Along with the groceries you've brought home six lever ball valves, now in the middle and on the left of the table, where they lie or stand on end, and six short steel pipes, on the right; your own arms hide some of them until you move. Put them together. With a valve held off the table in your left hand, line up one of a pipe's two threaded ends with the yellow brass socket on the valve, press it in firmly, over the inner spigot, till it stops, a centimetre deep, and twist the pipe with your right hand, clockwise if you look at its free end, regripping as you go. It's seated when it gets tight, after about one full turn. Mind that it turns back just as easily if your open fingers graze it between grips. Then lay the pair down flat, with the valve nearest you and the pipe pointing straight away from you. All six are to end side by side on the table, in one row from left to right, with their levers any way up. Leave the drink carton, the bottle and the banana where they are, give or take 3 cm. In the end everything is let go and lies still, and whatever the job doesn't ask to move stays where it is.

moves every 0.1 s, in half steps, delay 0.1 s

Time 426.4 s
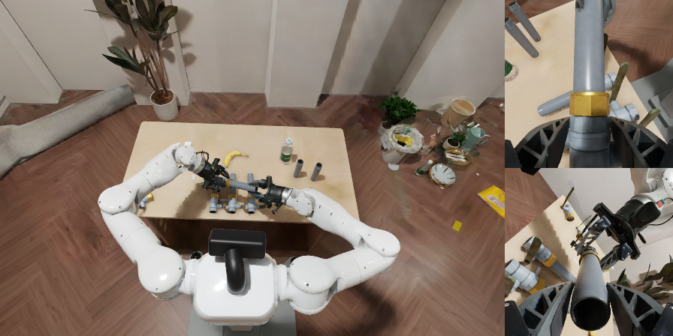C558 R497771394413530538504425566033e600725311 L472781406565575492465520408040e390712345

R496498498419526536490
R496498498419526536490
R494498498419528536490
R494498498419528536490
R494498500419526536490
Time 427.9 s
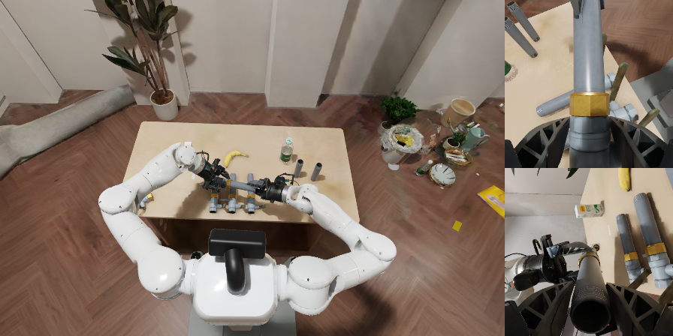C558 R495771394412530538522595477049e598731310 L473781405565575490464519409040e390712345

R498498500500500500519 L498498504
L494500506
L494500504
L496500504
L496500502
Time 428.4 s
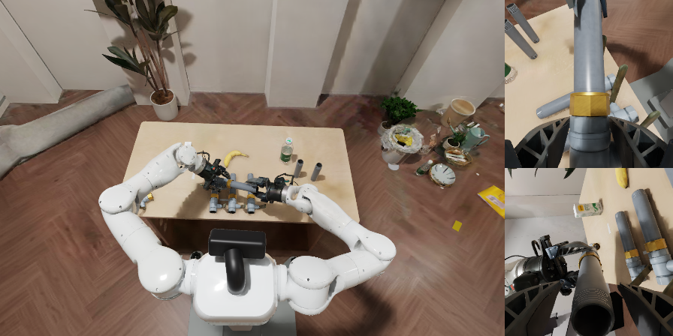C558 R495770394412530538522595477060e598731310 L472781405565575491465519408040e390712345

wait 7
R502506502
R504510506502500502500
R504508504543486485500
R502508498581474464500
R498502496589470459500
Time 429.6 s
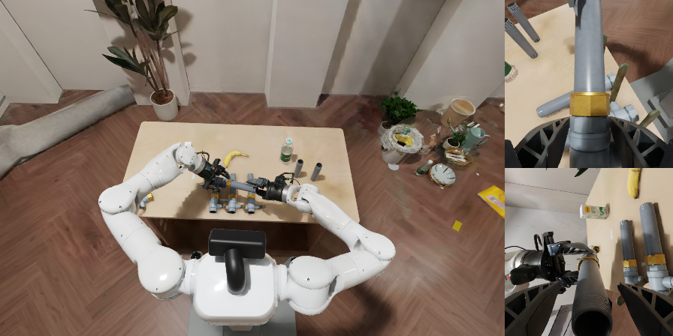C558 R496772395413529539539590520060e598732310 L472781405565575491465519408040e390712345

R500500496589468461500
R500500498550482478460
R502504498510498495460
R502504498500500500473
R502506498500500500486
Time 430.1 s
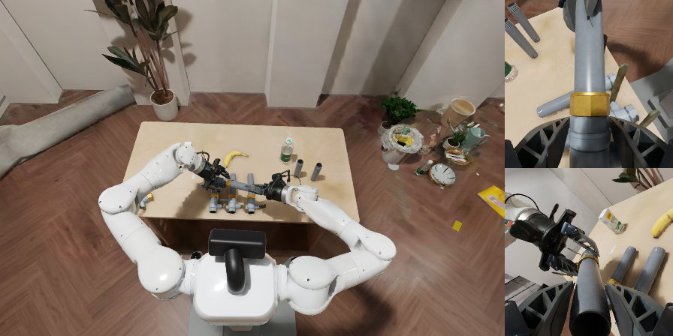C558 R496771395412528539546574550033e598731310 L472781405565575491465520408040e390712345

R502506498500500498486
R502506498498500498486
R496504498
R492502501
R494502500461512517490
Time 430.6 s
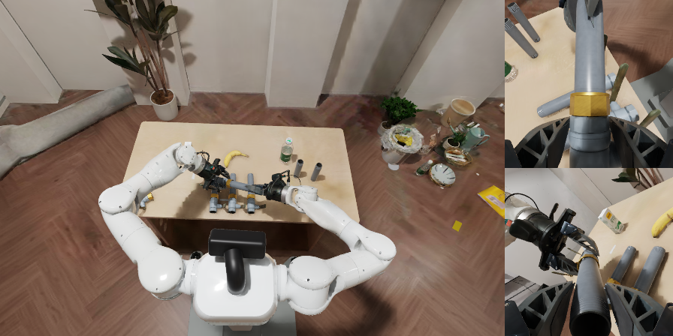C558 R495771395412529539546574550033e598731310 L472781406565576491465520408040e390712345

R496502498422524534490
R496500500415528539490
R498500502415528539490
R496500500452516522529
R496500498490502505529
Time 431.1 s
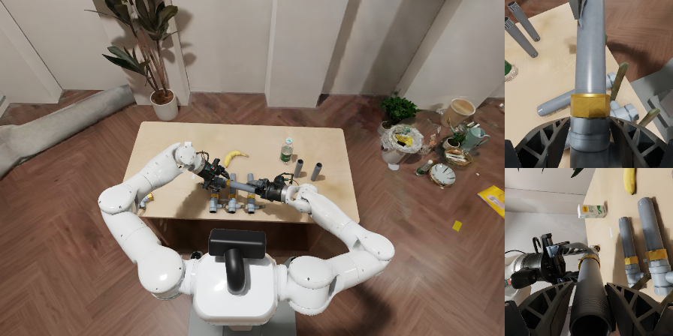C558 R495772395413529539524595482049e598733310 L472781405565575491465520408040e390712345

R496498498500500500519
hold
hold
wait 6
R521492490
R545484481
